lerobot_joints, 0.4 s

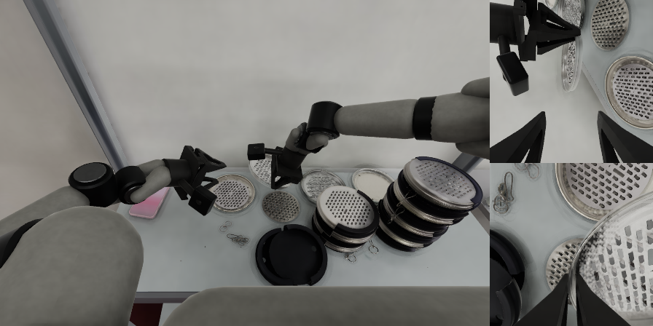R joints -67 26 -82 -82 31 35 -44, 490 -33 108, -6 30 -95, 99 -6 -8, 6. L joints 14 73 2 -136 -34 -27 -23, 452 116 194, 47 -73 -50, -30 40 -86, 45. Torso joints 709. Base. Camera 65 63 618, 71 -2 -71, -1 -100 2
{"right_j1.pos": -67.0, "right_j2.pos": 26.5, "right_j3.pos": -82.4, "right_j4.pos": -81.8, "right_j5.pos": 31.2, "right_j6.pos": 35.2, "right_j7.pos": -43.7, "right_grip.pos": 7, "left_j1.pos": 13.7, "left_j2.pos": 72.6, "left_j3.pos": 2.3, "left_j4.pos": -135.8, "left_j5.pos": -33.8, "left_j6.pos": -27.3, "left_j7.pos": -23.4, "left_grip.pos": 50, "t1.pos": 709.3, "forward.pos": 0.0, "left.pos": 0.0, "turn_left.pos": 0.0}

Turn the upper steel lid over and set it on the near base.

{"right_j1.pos": -68.1, "right_j2.pos": 29.6, "right_j3.pos": -83.4, "right_j4.pos": -82.9, "right_j5.pos": 22.8, "right_j6.pos": 19.7, "right_j7.pos": -52.0, "right_grip.pos": 0, "left_j1.pos": 13.7, "left_j2.pos": 72.6, "left_j3.pos": 2.3, "left_j4.pos": -135.8, "left_j5.pos": -33.8, "left_j6.pos": -27.3, "left_j7.pos": -23.4, "left_grip.pos": 50, "t1.pos": 709.3, "forward.pos": 0.0, "left.pos": 0.0, "turn_left.pos": 0.0}
